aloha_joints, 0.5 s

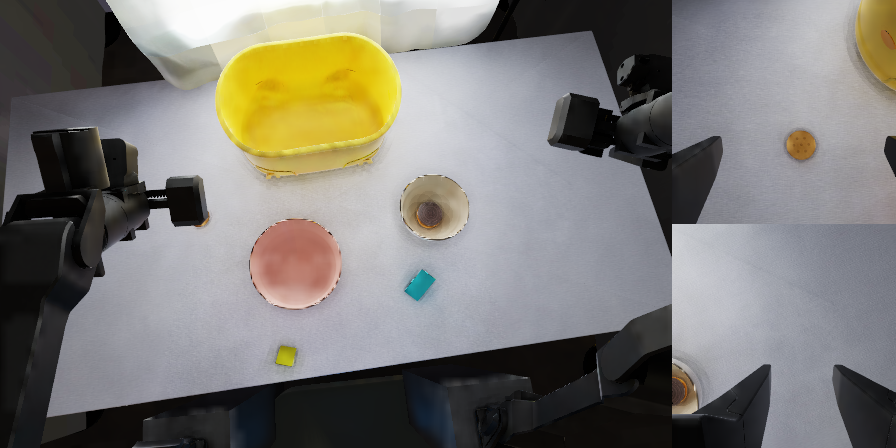R joints -20 110 121 -86 1 0, 375 -387 223, 23 -9 -97, -35 -94 1, 33. L joints -2 88 77 -47 1 0, 390 237 176, 53 -3 -85, -3 -100 1, 86. Camera 157 -4 757, 27 -3 -96, -10 -99 0
[-0.027, 1.536, 1.348, -0.820, 0.011, -0.001, 1.00, -0.345, 1.922, 2.109, -1.508, 0.011, 0.007, 0.38]

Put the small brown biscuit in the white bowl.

[-0.061, 1.934, 1.428, -0.889, 0.008, -0.002, 1.00, -0.345, 1.922, 2.109, -1.508, 0.011, 0.007, 0.38]
